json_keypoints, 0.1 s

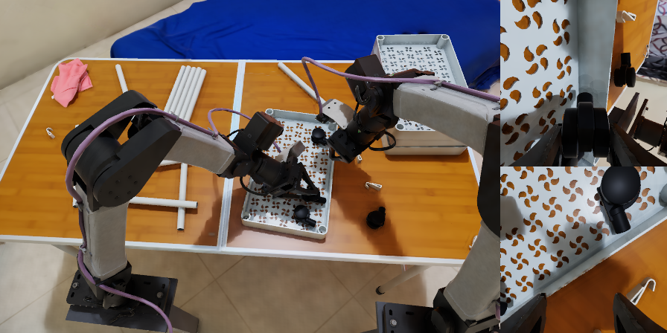R 348 -128 82, 12 23 -97, 75 -65 -6, 46. L 250 -58 47, -12 -81 -57, -5 -57 82, 32. Camera -78 0 731, 49 10 -87, 11 -99 -5
{"right": {"points": [333.1, -155.1, 198.3, 322.9, -106.5, 84.2, 372.6, -149.5, 80.4]}, "left": {"points": [265.1, 39.7, 115.1, 249.0, -72.5, 68.1, 251.6, -43.2, 25.6]}}

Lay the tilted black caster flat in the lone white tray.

{"right": {"points": [326.6, -157.7, 206.7, 319.8, -111.0, 91.8, 368.0, -154.1, 89.6]}, "left": {"points": [265.7, 39.0, 106.3, 252.9, -71.6, 55.4, 255.0, -43.6, 16.6]}}
